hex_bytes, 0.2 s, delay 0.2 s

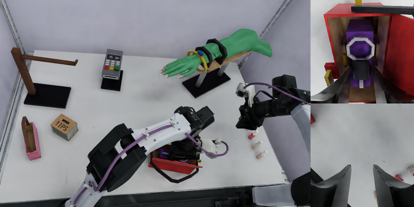R 451 666 446, -47 83 30, 55 1 83, 35. L 227 772 339, 31 95 -5, -14 -1 -99, 35. Camera 859, 15 80 58, 98 -18 0

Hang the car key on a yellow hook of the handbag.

8008008008008008009AC7FC800811800800800FFF
